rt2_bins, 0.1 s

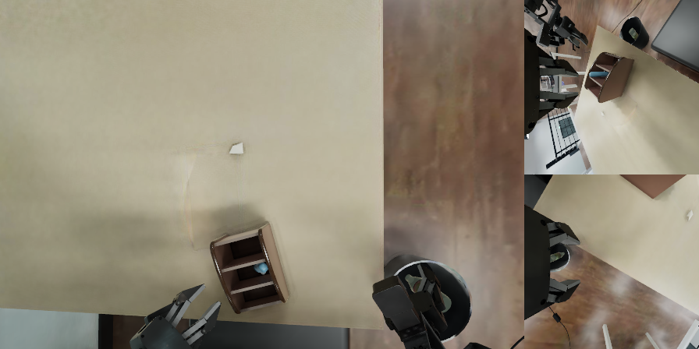R 283 -346 46, 44 3 -90, 48 -85 21, 71. L 270 -2 209, 51 -42 -75, 74 66 12, 31. Camera 458 -196 845, 3 15 -99, 1 -99 -15

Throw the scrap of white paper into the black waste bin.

0 144 145 131 139 131 114 99 128 128 128 128 128 128 181
